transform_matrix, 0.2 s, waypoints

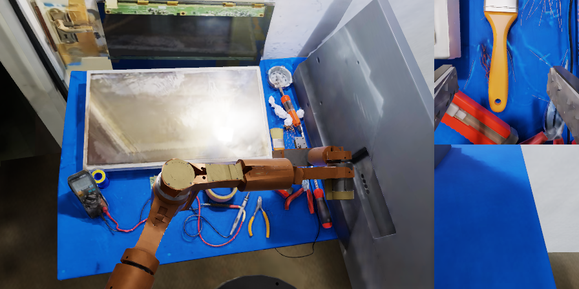R 418 -466 95, 92 -2 -38, -1 -100 2, 84. L 465 -115 98, 33 -3 -94, -10 -99 0, 47. Camera 184 242 977, 37 -16 -92, -19 -98 9
right matrix: 0.380 -0.014 0.925 0.418 0.011 -1.000 -0.019 -0.466 0.925 0.017 -0.380 0.095; gripper: 0.084
left matrix: 0.937 -0.104 0.334 0.465 -0.098 -0.995 -0.035 -0.115 0.336 0.000 -0.942 0.098; gripper: 0.047

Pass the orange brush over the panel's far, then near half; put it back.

right matrix: 0.381 -0.014 0.924 0.418 0.010 -1.000 -0.019 -0.466 0.924 0.017 -0.381 0.095
left matrix: 0.932 -0.130 0.338 0.465 -0.120 -0.992 -0.049 -0.117 0.341 0.006 -0.940 0.096; gripper: 0.046
